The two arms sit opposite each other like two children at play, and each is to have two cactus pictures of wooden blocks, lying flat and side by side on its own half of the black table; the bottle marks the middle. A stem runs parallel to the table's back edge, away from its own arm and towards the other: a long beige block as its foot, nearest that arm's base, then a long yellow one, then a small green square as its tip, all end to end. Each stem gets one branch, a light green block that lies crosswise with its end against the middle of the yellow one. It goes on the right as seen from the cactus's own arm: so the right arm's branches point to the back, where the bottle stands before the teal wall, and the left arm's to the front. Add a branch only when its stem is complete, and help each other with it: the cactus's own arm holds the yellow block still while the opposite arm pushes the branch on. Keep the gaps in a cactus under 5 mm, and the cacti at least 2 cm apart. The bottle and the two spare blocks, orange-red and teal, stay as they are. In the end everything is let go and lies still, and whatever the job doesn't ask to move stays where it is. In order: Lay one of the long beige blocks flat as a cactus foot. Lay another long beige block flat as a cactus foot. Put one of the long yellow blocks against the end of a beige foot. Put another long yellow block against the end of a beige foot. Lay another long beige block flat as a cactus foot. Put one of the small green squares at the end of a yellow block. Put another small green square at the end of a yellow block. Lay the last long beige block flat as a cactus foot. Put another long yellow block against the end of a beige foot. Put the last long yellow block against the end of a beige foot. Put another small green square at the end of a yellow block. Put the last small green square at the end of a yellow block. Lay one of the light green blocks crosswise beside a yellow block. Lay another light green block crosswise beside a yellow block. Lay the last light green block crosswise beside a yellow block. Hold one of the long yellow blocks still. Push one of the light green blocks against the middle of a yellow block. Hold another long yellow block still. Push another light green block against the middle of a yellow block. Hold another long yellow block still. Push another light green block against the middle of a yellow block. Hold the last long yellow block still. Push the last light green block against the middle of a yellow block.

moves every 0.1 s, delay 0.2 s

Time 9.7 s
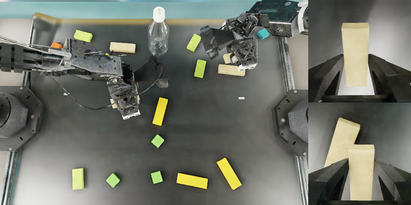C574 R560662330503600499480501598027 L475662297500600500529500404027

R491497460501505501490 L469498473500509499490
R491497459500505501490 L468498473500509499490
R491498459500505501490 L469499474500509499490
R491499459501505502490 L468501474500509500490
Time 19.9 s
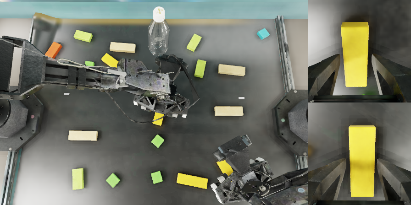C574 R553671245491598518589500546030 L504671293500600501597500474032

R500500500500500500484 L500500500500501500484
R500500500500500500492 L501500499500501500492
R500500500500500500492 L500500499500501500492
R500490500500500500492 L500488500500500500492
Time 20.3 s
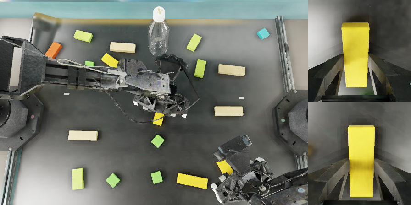C574 R553671245491598518589500546027 L504671293500600501596500474027

R500480500 L500475500
R497475503499496501490 L498471498500505499490
R492475506498492502490 L499468495500511497490
R488480515498488502490 L492474491500516497490
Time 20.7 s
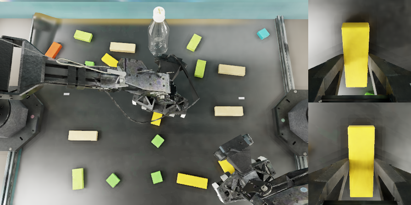C574 R554667246492598520588498548027 L503668293497600501596503472027

R485485524499486501490 L485480488500520498490
R485490529499485501490 L481486484500522498490
R485494530499485501490 L480490484500522498490
R485496529499485502490 L480491484500522498490
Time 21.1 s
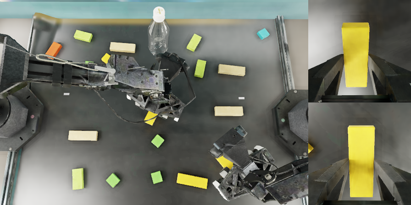C574 R550662253488598517576498565027 L498663291499600501587502451027

R485497529499484502490 L481492484500522498490
R485496529499484502490 L480493485500522498490
R486496530499485501490 L480493484500522498490
R486497529498485501490 L480493485500522498490
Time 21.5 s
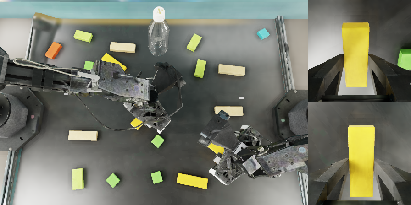C574 R545662264485598513557498582027 L489663285499600501568501427027

R485496529498485502490 L480494484500522499490
R485496529499485502490 L480495484500522499490
R485496529499485502490 L480495485500522498490
R485496529499485502490 L480494485500522498490
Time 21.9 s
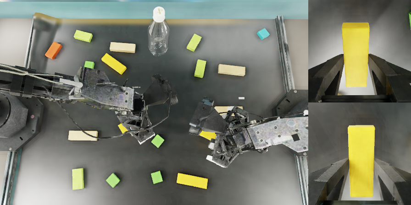C574 R541662275484598509537498593027 L482662281499600501545501411027

R483496529498485502490 L479495485500523498490
R481498529498485503490 L479498485499523499490
R480500528498486503490 L479501485500522499490
R485500519499492503490 L487501490500513499490
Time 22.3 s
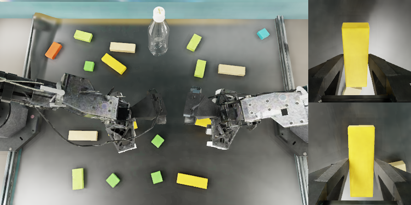C574 R538663284483598504517499598027 L475662277499600501521501402027

R486502516499493502490 L489504490500513499490
R486504514499491502490 L490507492500514499490
R488503512499494502490 L492507492500512499490
R491505508499499503490 L496508495499506499490
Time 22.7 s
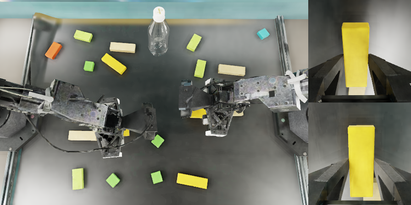C574 R535665290483598501501499600027 L470665274499600501502501400027

R493507503499501503490 L498508497
R495508502 L498510498
R498508501 L498510498
R498505501 L498508499
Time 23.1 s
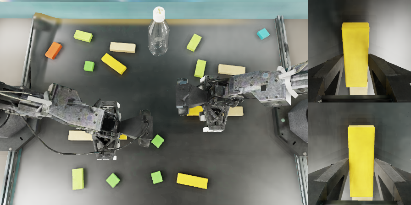C574 R534668291481598500500500600027 L469667273501600500498500400027

R500504502 L496508499
R503504502 L494508499
R504505502 L493509499
R503505502 L494507498
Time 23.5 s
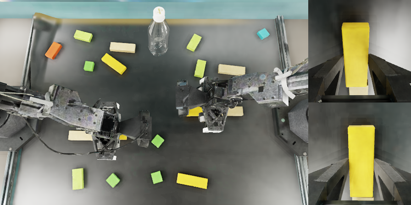C574 R535669291481598500500500600027 L468669273501600500498500400027

R501502502 L496505498
R500501502 L498503498
L498503497
L498503497
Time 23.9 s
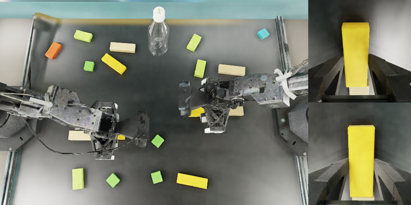C574 R536670291480598500500500600027 L467670273501600500498500400027

L499502497
L498502498
L499501499
hold
hold
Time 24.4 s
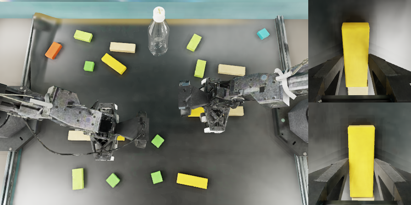C574 R536670291480598500501500600027 L467670272501600500498500400027

hold
hold
R500500500500500500517 L500500500500500500517
R500499500500500500517 L500499500501500500517
R500491500500500500512 L500491500500500500513
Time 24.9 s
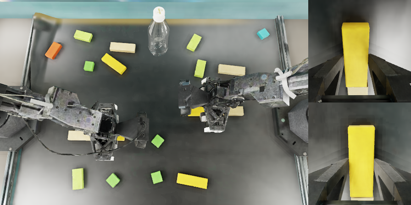C574 R536671291480598500501501600031 L467670272500600500498500400031

R500484500 L500484500
R502478506501500500500 L503478494500505499500
R503476513501501500500 L506475488500510498500
R509479523501503499500 L507479478500516497500
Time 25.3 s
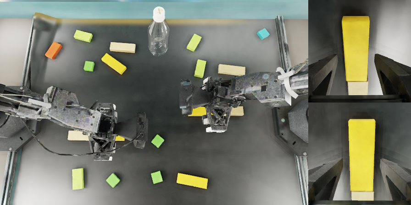C574 R538669292483599500501501600043 L465668272498600501497500400043

R515483530500503498500 L508483471499518497500
R512487526500503499500 L508487475499514497500
R514491526500503498500 L507491475499514498500
R518494528500502497500 L507494473500516499500
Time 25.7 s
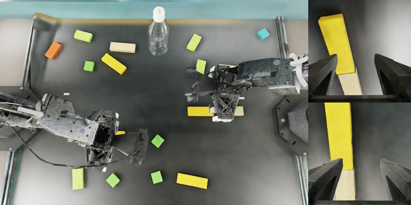C574 R543664301487599500505501600043 L466663264499600501478500403043

R515495524500502498500 L507496476500514499500
R517495526501503498500 L506497474500515499500
R519495527500503497500 L507497473500516499500
R516495524500503497500 L507496477499514499500
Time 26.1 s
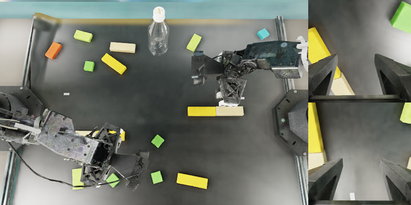C574 R549664309491600500507501600043 L467663256499600501461500408043

R516497524500503497500 L506498477499513499500
R513498521501501498500 L507500479499512498500
R512499521501501498500 L506500479499512498500
R510499518501502498500 L506499481499510498500
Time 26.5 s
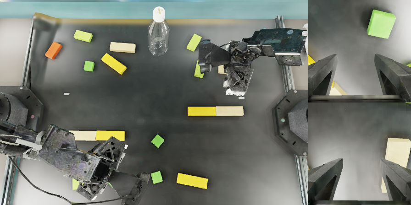C574 R557664318496600500510501600043 L468663248499600500446500416043

R505499511 L506497488500506499500
R502500509 L505499491500505499500
R501501509500500499500 L506500491500506499500
R502501510 L505501491499506499500
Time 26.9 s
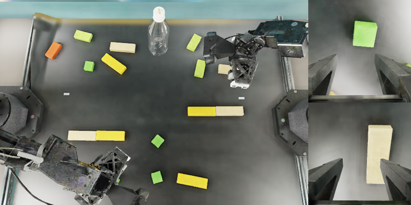C574 R560664322499600500512500599043 L468664243499600501437500422043

R501500510 L505501491499505498500
R501500510501501499500 L505500492499505498500
R501501510 L505500491499505498500
R500500510 L505500491499505499500
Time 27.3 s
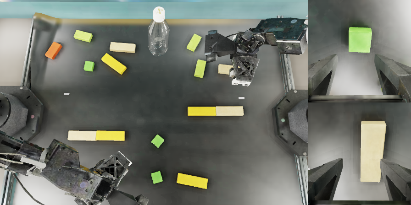C574 R562666324500600499513501599043 L468666241499600501433500426043

R499499507 L505499493499504499500
R497498505 L505497495
R496498504 L505496497
R495497503 L504496498
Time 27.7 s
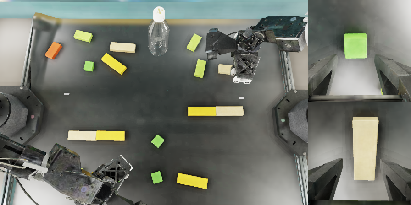C574 R564666326501600499514500599043 L469666240499600501430500429043

R495497503 L504496498
R496498503 L504496498
R498499501 L503497498
L502498499
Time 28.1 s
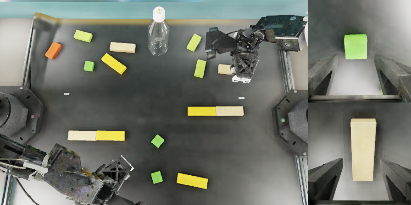C574 R563666327501600500513500599043 L469666240500600501430500429043

L501499499
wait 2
R500504500 L501503500
R500507500 L501506499
R500510500 L501509499
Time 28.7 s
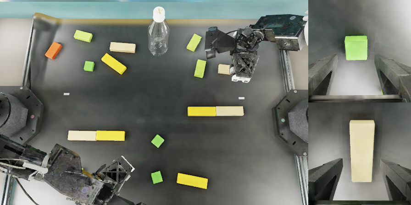C574 R562666327500600500513500599043 L470666239500600500430500429043

R501510499 L500510500
R502510499 L499511500500499500500
R503511498 L498511500
R504510497 L497510501
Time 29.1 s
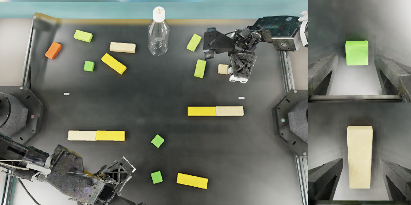C574 R561668328500600501513499599043 L471668239501600499430501429043

R504508497 L496509501
R505505497 L495507502
R505504497 L495506503
R505503496 L495505502
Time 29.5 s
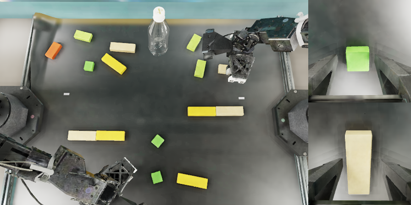C574 R561670328499600501513499599043 L471669238502600499430501429043

R504503496 L496505502
R503502497 L497503502
R502502498 L497502501
hold
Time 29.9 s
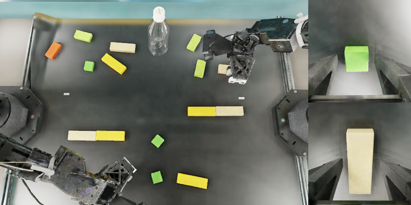C574 R562670327500600500513500599043 L470670239501600500430500429043

hold
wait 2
R500500500500500500492 L501500500500500499492
R500500500499500499492 L501500500500500499492
R500500500500500500484 L500499500500500500484
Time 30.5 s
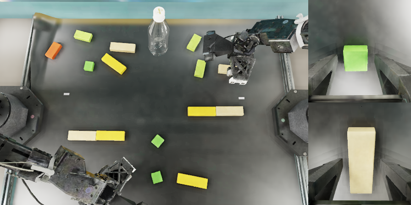C574 R562671327501600500513500599038 L470671239501600500430500429039

R500500500500501500484 L500499500500500500484
R499499501500500500484 L500500500500500500484
R499499501500500500484 L500499501500500500484
R500499501500500500492 L500500501500500500492
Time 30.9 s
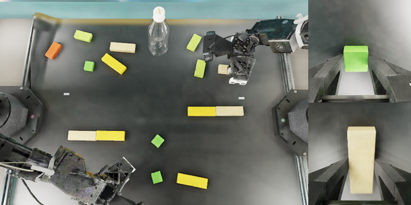C574 R563671327501600500513500599027 L470671239501600500430500429026

R499499501500500500492 L500500500500500500492
R499489501500500500492 L500489500500500500492
R499479501 L500480500
R497475491 L504474505499496499490
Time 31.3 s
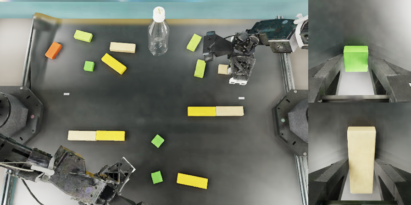C574 R563670326502600499513501599027 L469670239500600500430500429026

R495476481501499502490 L508472508499491498490
R493483469501497502490 L512479513499488498490
R495490460501497501490 L515484518499487498490
R497494456 L515487521499487498490
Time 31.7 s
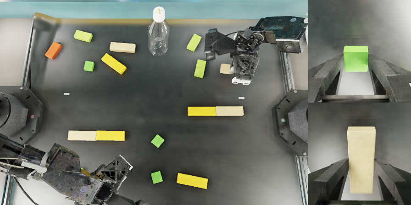C574 R562663320501600500513500599027 L469664242499600501436500423026

R498496466500497500490 L513489516499491498490
R499497468500497500490 L513490515499491497490
R499498464500498500490 L513492516499490498490
R498499458 L515493519499488498490
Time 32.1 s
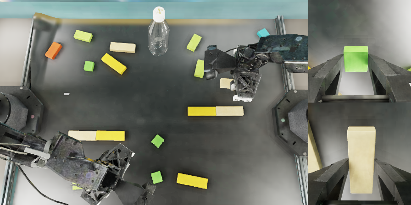C574 R560662308501600500511500599027 L472663247499600501446500416026

R499500467500497500490 L513493516499490498490
R499499467500497501490 L513493516499490498490
R498499465500498501490 L513494517499489498490
R497499457500497501490 L514494520499488498490
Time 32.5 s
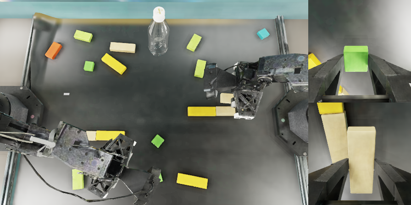C574 R560662297502600500510500600027 L474662252499600500454500411026

R499500467500497500490 L512494516499491498490
R499500468500497500490 L512495516500491498490
R499500465 L513495517500489498490
R498500458500496500490 L514496520500488498490
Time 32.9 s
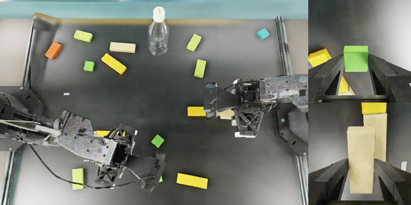C574 R559662285501600500508500600027 L476662257499600500465500406026

R499500468500496500490 L512496517500491498490
R498501469 L512498518500490499490
R496502465500498500490 L512501519500489499490
R494502457500497501490 L513502522500488499490
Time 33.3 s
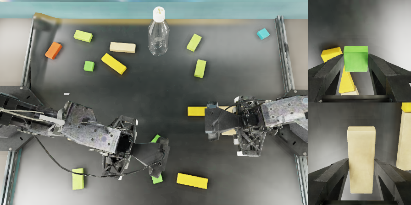C574 R559662272502600500506500600027 L479661263500600500478500403026

R495501467500497501490 L511501517500491499490
R495504471 L511505516500491499490
R495506474500498501490 L511507514500491499490
R496507473499497501490 L510508514500490499490
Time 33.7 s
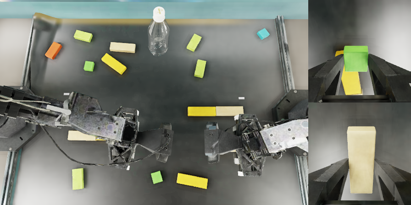C574 R558663262502600501504499600027 L481663268500600500487500401026

R496505478 L509505512500492499490
R496507487 L507507508500495499490
R497510494 L505510506
R497510496 L503511504
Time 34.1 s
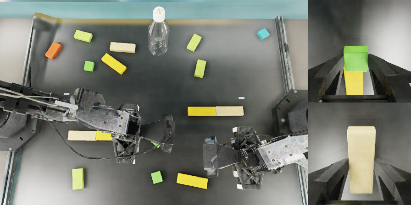C574 R557666255501600500502500600027 L482666271500600500496500400026

R499510498 L502510504
R501507499 L500508504
R502506498 L499506504
R503507499 L496507504
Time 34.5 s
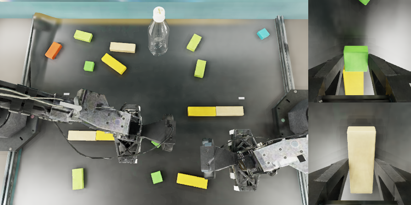C574 R556668254500600499502501600027 L483668271501600500496500400026

R503508500 L495508504
R503507499 L495506504
R503505500 L497504504
R503503500 L499502503
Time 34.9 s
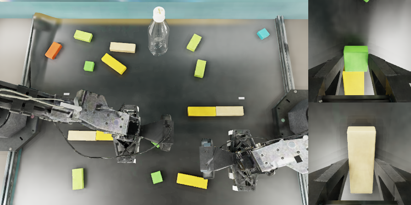C574 R556670254500600499502501600027 L481670271500600500496500400026

R503502499 L501500503
R503502499 L500501503
R503502499 L500501503
R502501500 L501500504
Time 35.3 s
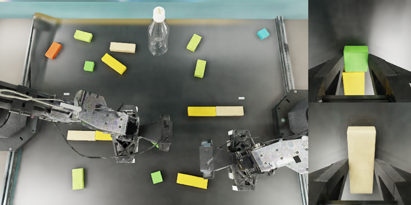C574 R556671254501600499502500600027 L481670271500600500496500400027

L501500503
L501500503
L500500502
hold
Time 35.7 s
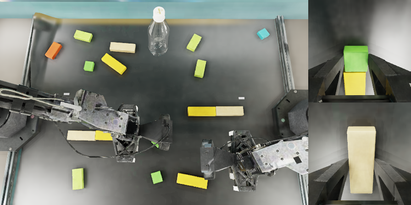C574 R556671254501600500502500600027 L481670272500600500497500400027

hold
hold
R500499500500500500516 L500499500500500499518
R500499500500500500517 L500499500500500499518
R500491500500500500512 L501490500500500500513
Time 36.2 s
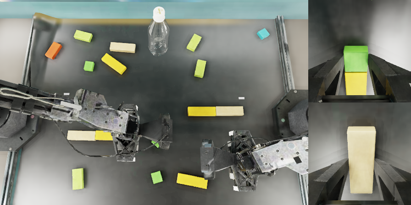C574 R556671254501600500502500600031 L481671272501600500497500400031

R499482500 L501481500
R491477501500503501500 L501476509499501497500
R481474501500507502500 L503474518499501494500
R472479505500509502500 L501480531500501493500
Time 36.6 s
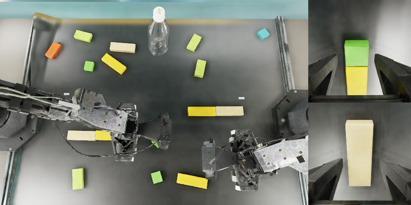C574 R557667254503600501503499600043 L480666274501600500497500400043

R466484507499510502500 L498488538500501493500
R465489509499511502500 L498491540500501493500
R466494510500511501500 L498494541500501493500
R465496510500511501500 L497496540499501494500
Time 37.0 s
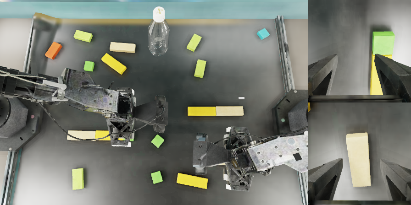C574 R547662256501600500515500599043 L479662287508600500496500400043

R465497509500511501500 L497497539499501494500
R465497509500511501500 L497498539500501494500
R465497510500511501500 L498498539500501493500
R466497510499510501500 L497498538500501493500
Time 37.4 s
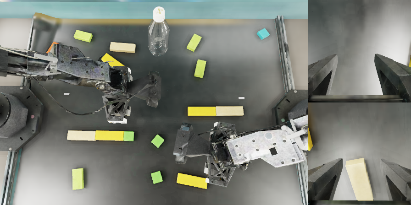C574 R537662259502600500527499596043 L478662301514599500494500400043

R465497511499510501500 L497497539500501493500
R464497511500511501500 L498498540499501493500
R465496511500511502500 L498498539499501494500
R465496510500511502500 L497498540499500494500
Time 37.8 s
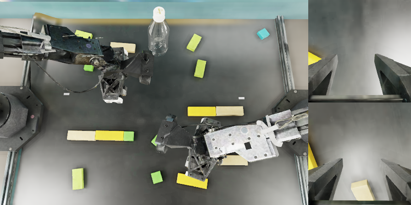C574 R528663261502600500537499593043 L476662314521598499492501400043

R464495511500511502500 L498499540499500494500
R465495511500510501500 L499500539499500494500
R465496512500510501500 L500502540500501494500
R467497511500510502500 L501502537500501494500
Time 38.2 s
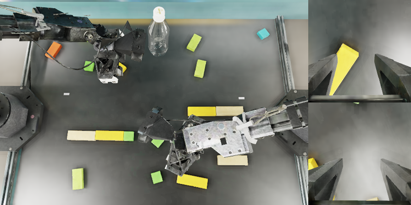C574 R517663264502600500548499588043 L474662328527596498491500400043

R471497510500509502500 L502502533500500495500
R475496510500507502500 L503502527499500495500
R483495508500504502500 L504501517499500496500
R485495507500504502500 L503502513
